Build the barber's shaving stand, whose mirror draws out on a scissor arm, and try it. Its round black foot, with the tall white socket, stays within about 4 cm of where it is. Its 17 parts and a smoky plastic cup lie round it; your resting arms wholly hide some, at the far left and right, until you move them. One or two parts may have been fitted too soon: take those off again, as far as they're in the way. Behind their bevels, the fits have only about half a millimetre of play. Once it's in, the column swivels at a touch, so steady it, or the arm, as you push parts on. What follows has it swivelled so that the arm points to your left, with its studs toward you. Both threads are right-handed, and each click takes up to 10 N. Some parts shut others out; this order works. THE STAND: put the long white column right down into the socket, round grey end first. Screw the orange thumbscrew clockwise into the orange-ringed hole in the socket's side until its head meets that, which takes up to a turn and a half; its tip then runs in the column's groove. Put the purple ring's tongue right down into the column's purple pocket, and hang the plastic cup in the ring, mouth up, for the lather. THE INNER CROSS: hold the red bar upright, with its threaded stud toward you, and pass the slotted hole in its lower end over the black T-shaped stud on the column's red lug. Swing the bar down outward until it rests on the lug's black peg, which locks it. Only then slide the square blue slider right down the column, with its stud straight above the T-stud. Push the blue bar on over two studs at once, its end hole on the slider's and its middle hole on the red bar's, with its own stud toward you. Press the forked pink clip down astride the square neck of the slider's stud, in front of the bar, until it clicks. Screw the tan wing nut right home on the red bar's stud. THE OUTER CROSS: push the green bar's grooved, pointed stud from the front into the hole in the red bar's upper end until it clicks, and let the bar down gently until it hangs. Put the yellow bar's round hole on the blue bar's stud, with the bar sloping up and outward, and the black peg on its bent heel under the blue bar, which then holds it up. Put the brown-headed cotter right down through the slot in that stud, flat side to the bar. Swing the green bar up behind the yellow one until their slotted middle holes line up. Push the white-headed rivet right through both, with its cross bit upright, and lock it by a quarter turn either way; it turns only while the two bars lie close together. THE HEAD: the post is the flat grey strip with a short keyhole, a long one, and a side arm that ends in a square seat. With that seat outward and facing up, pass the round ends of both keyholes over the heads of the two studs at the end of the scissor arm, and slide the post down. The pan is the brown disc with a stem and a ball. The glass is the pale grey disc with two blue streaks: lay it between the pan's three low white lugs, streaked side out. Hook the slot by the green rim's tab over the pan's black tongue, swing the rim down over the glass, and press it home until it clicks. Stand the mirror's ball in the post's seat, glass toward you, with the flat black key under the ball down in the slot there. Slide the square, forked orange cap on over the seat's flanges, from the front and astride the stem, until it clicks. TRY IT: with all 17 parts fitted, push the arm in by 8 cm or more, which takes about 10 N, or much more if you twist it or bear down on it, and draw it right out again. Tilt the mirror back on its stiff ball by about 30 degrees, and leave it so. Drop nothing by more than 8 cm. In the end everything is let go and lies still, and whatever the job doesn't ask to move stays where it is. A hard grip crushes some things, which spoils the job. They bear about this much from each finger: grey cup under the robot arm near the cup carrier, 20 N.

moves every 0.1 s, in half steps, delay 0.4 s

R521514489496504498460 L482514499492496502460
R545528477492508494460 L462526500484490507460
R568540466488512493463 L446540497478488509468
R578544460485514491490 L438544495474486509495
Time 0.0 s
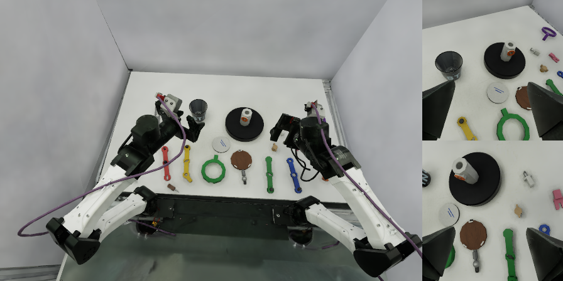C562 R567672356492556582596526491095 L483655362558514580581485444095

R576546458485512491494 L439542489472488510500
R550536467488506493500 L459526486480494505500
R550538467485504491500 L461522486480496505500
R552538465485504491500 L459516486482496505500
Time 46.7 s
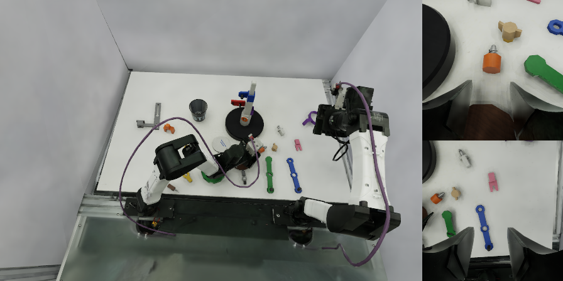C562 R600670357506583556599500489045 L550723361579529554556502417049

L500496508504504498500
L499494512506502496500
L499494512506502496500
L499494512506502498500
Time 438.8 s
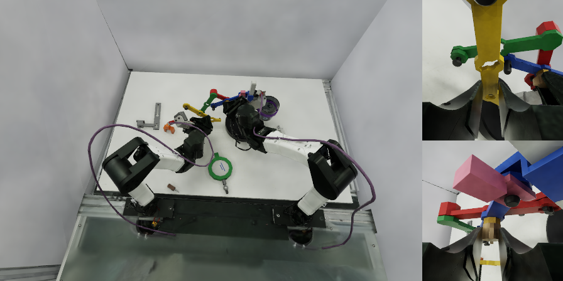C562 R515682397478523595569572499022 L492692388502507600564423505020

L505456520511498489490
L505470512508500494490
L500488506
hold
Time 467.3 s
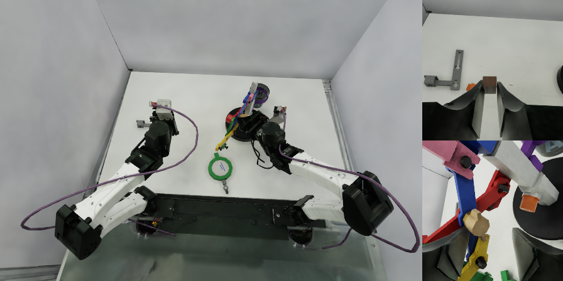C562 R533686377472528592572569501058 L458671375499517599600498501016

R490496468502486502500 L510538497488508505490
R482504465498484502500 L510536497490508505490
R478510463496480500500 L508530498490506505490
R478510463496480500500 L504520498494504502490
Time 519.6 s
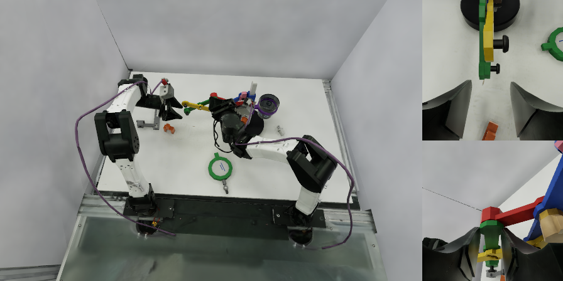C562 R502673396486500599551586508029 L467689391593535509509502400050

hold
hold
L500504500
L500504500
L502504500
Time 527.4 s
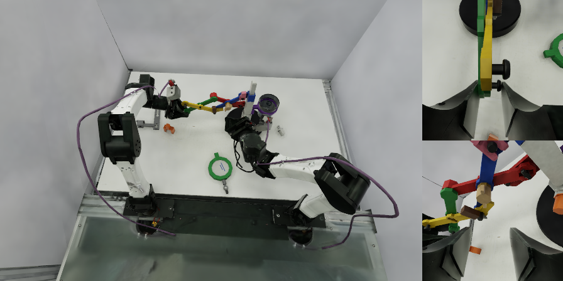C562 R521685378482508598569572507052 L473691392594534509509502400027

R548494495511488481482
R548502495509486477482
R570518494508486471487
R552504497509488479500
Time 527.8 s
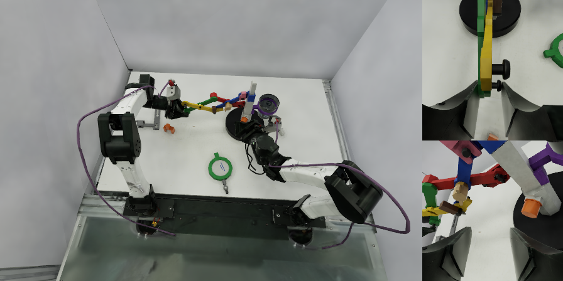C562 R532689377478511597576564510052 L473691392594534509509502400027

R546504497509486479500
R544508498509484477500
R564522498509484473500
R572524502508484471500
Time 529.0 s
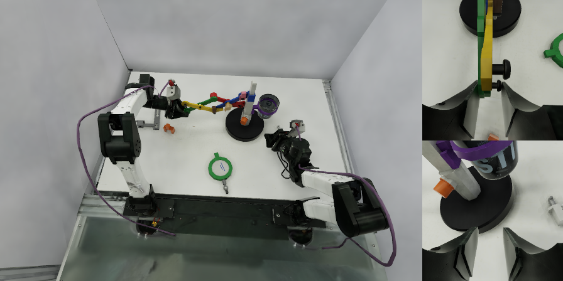C562 R565708375472526593593532519034 L473691392594534509509502400027

R535500520521480475500
R529492522521482477500
R526484527523484479500
R530484528521486481500
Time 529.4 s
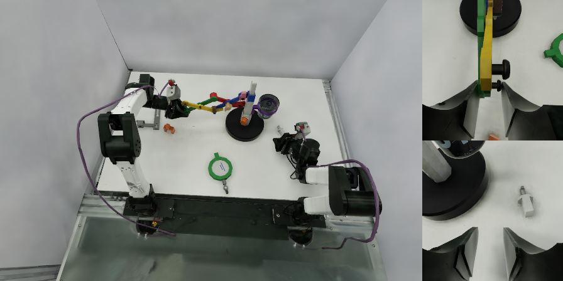C562 R576717375471532590595521524034 L473691392594534509509502400027

R530484532519488483500
R526476535521490485500
R522468539523492487500
R520468539521492487500
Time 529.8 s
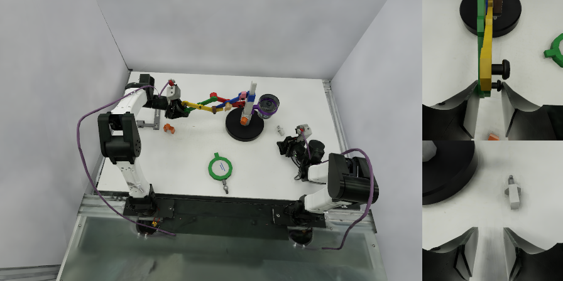C562 R582723374468535588595513530034 L473691392594534509509502400027

R520468539521494489500
R522468539521494489500
R522472535519494489500
R518470533518496491500
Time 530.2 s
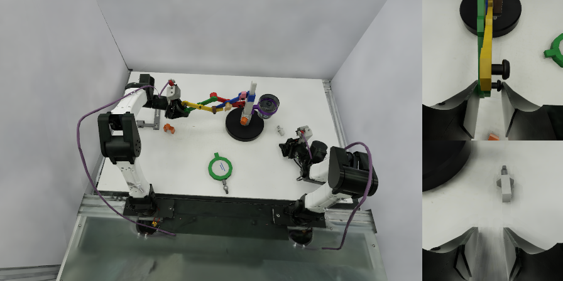C562 R585726374466537587594509533034 L473691392594534509509502400027

R514466535518496493500
R510466534518498495500
R510466532516498495500
R510466532516498495500
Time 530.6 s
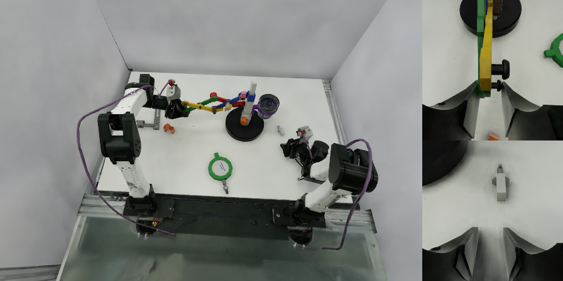C562 R587727375466537586594505535034 L473691392594534509509502400027

R510466532516498495500
R510468528516500497500
R507478518512500497500
R502490506
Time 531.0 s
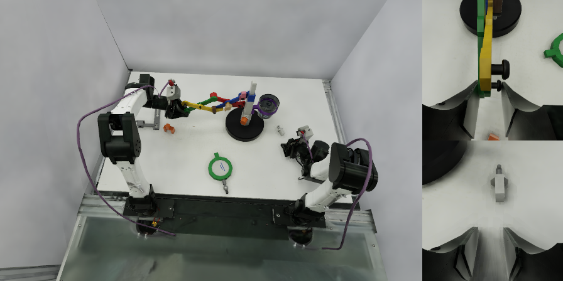C562 R587727375465536586593504536034 L473691392594534509509502400027

hold
hold
hold
hold
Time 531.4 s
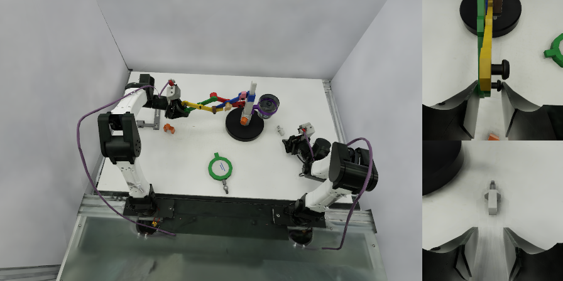C562 R588723379466531589593500536034 L473691392594534509509502400027

R500504498
hold
hold
R493508516
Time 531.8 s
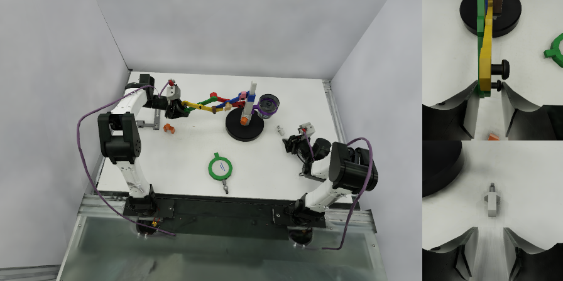C562 R588723379466530589593499536034 L473691392594534509509502400027

R488514531
R484514543
R486508537
R488500533
R492498529
R491500527
R493500520
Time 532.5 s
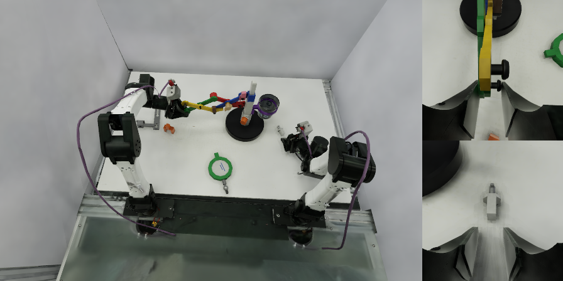C562 R587726382464532588593500538034 L473691392594534509509502400027

R495500518
R493500520
R491500523
R491502523
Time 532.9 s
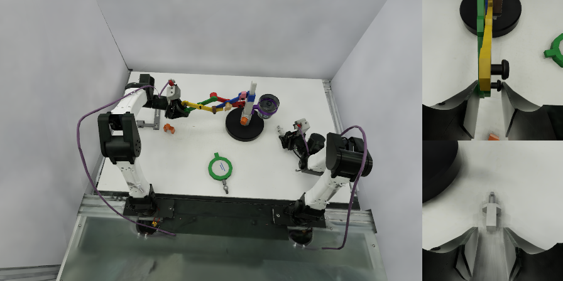C562 R586726386464531588593499538034 L473691392594534509509502400027

R493500514
R497498510
R496496506
R496496506
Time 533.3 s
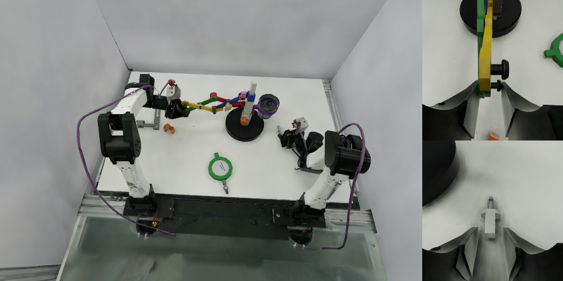C562 R585727388465531588593499538034 L473691392594534509509502400027

R496496506
R496498506
R496496504
R498498504
hold
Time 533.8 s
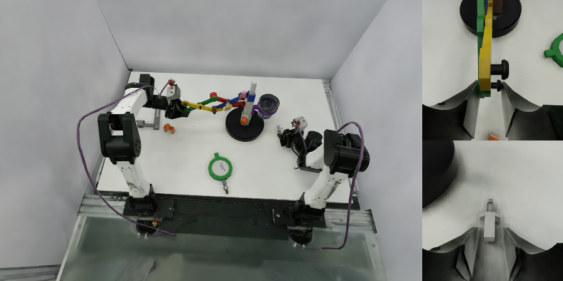C562 R585727389465531588593499537034 L473691392594534509509502400027

R502498502498500502466
R502500500498500500466
R500500500498500500477
R500504496498500500489
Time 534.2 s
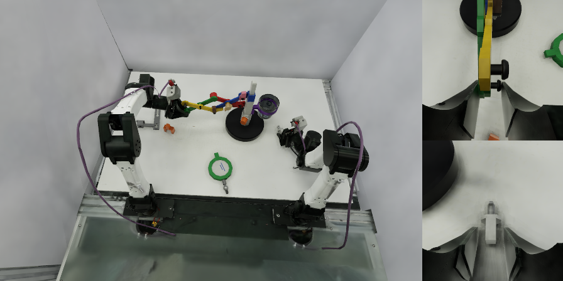C562 R584727390466531589593499536034 L473691392594534509509502400027

R500504496498500500489
R500504496498500500489
R500504496
R500504496
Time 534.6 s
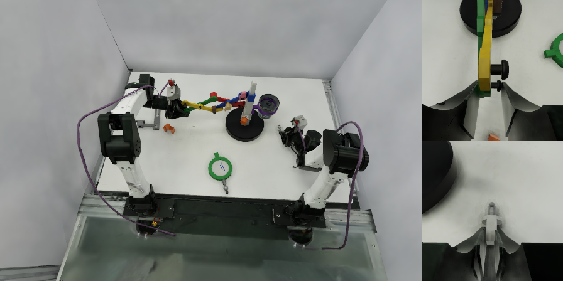C562 R585727391466531589593499536011 L473691392594534509509502400027

R500502496
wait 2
R503486490 L502500500
R507474482 L502502500
R508452469
R510434457 L502506500
R501432446498500500490 L502506500
R488438435 L502508500
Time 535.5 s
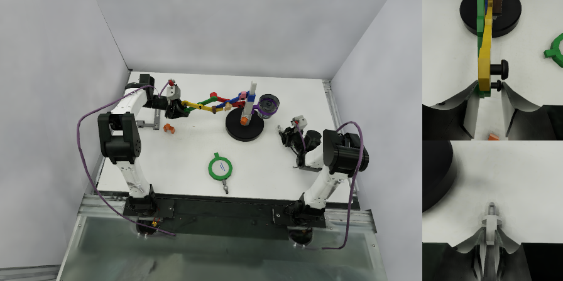C562 R585727390466531589593500536011 L473691392594534509509502400027

R481468439490498503490 L502508500
R464482438486500503490 L502510498
R453490441484502503490 L504512498
R447494439484504505490 L504512498
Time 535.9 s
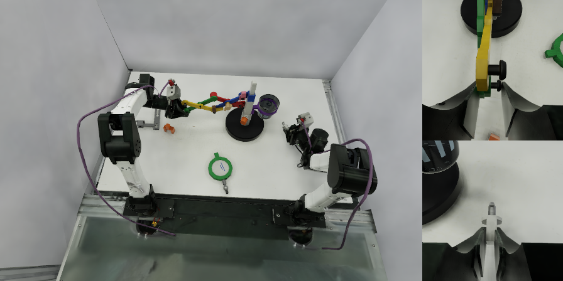C562 R586713387468527591594497534011 L473691393594534510509503400027

R443486447488508503490 L504512496
R442490457486512503490 L502512494
R448506465484514503490 L502512494
R446506471484516503490 L502514494
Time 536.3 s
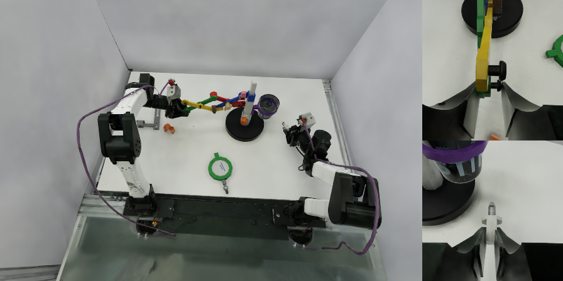C562 R580704380467526591593497535012 L474691393594534510509503401027

R451496481488520503490 L502512494
R463490490492520502490 L502512494
R456474498496520502490 L502510492
R454460507500522502490 L502508492
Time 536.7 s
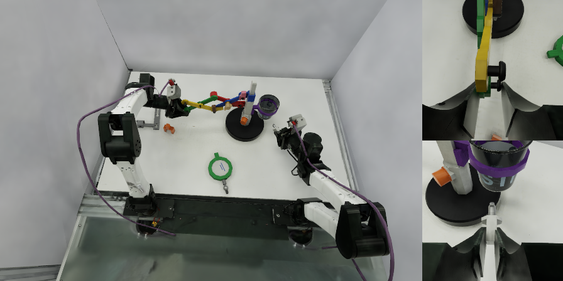C562 R568699373465527590593498537012 L474691393594534510510504401027

R456460508502520502490 L502508494
R444466507502518502490 L500506496
R446474509500522502490 L500506496
R442474509500522502490 L500504498
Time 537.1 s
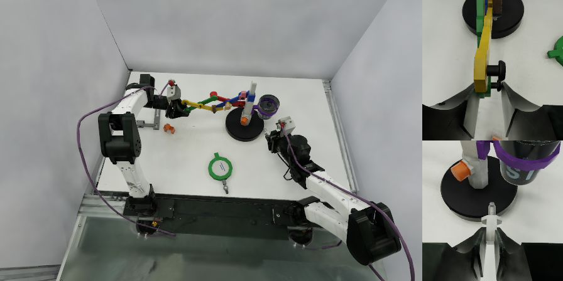C562 R559699369468532589594499534012 L474692393594533510509504401027

R433468512502520502490 L500504498
R433466516504524504490 L500504498
R429468516502524502490 L500504498
R455476513502520502490 L500504498
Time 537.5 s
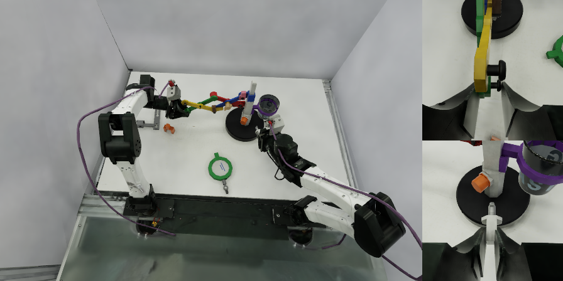C562 R547695369471532590595499532012 L474692393594533510509503400027

R455476513502520502490 L500504500
R453476513502520502490 L500504500
R429476516502520502490
R442482509502514502490
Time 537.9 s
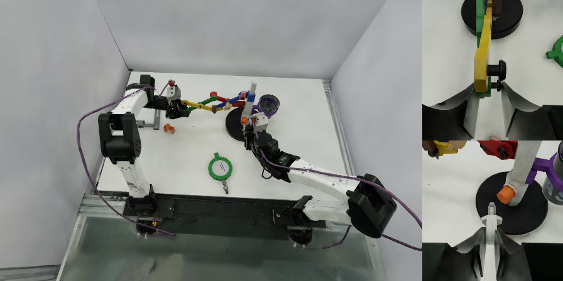C562 R533692369474532591596498528012 L474692393594533510509503400027

R449486511502516500490
R449484511502518500490
R427478516502518500490
R440486509502514500490
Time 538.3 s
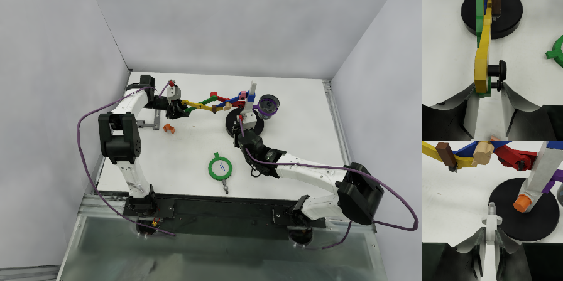C562 R523689370478532592597499524012 L474692393594533510509503400027

R446490507500516498490
R449494511500518496490
R429486514502518498490
R444494509502514498490
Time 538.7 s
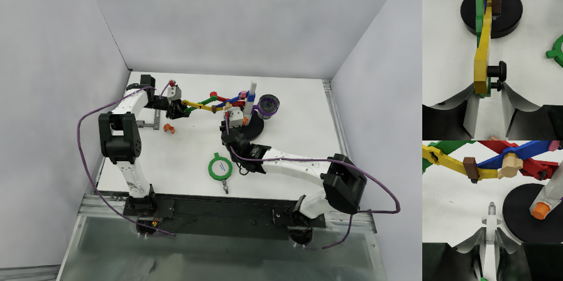C562 R512686371481531593598499520012 L474692393594533510509503400027

R450500507500514496490
R459500510500514494490
R453494513502514496490
R459498516502512496490
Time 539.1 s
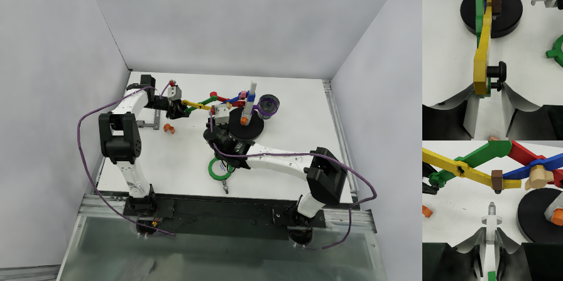C562 R500684373485531594599500516012 L474692393594534510509503400027

R473506520500510494490
R483504525502510494490
R489502523502510494490
R497502522502510496490
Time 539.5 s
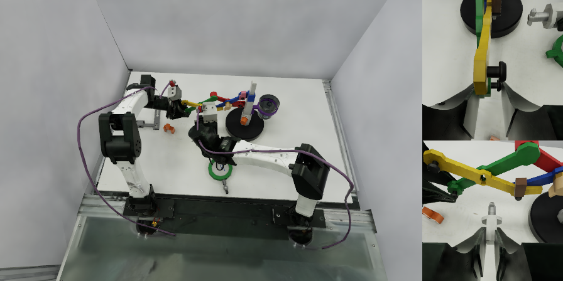C562 R491683375488531594599500513012 L474692393594534510509503400027

R503502524502508496490
R508502528502508496490
R510502532502508496490
R510502535502508496490
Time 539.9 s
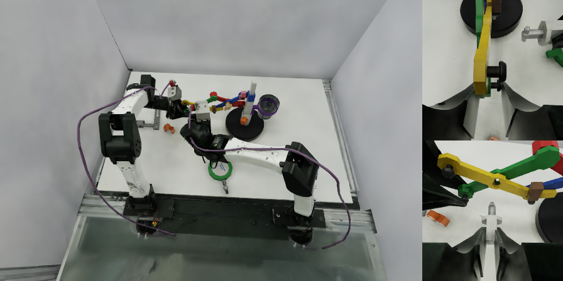C562 R486684376489531594599499512012 L474692393594534510509503400027

R508502532502506496490
R507502524502504496490
R505502518502504496490
R503500514
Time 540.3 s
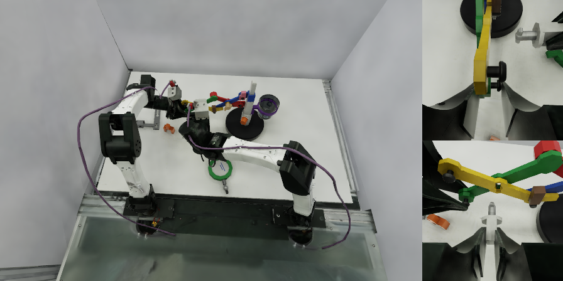C562 R486684378490531595599500511012 L474692393594534510509503400027

R501500514
R501500514
R503502512
R506502508
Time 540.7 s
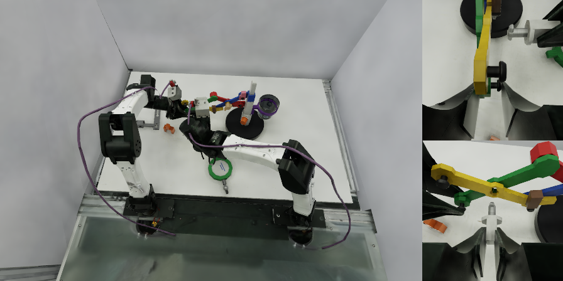C562 R487684380491531595600499509012 L474692393594534510509503400027

R506500506
R504498502
hold
hold
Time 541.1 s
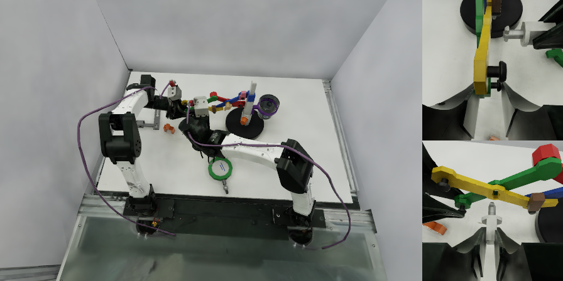C562 R486684381492531595600498509012 L474692393594534510509503400027

R502496506 L498498500
R503496512502504500490 L496496500
R501494516 L496496500
R501496516502506500490 L498494500
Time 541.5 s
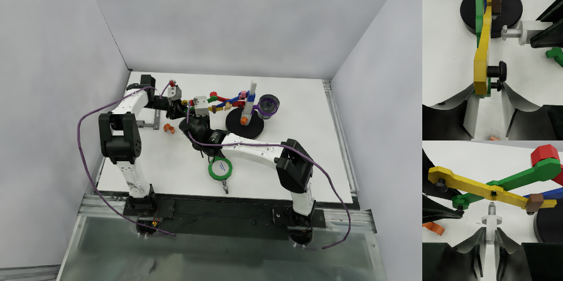C562 R487684382492531595600498509012 L474692393594534510509503400027

R502498508 L500494500
R502502502 L500496502
R502504500 L498496502
R502504498 L498496502
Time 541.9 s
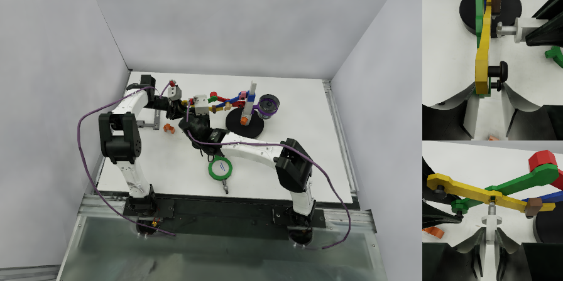C562 R487683383494530595600498507012 L474692392594534509509502400027

R502504498 L500496502
R502504498 L500496502
L500496502
L500496502
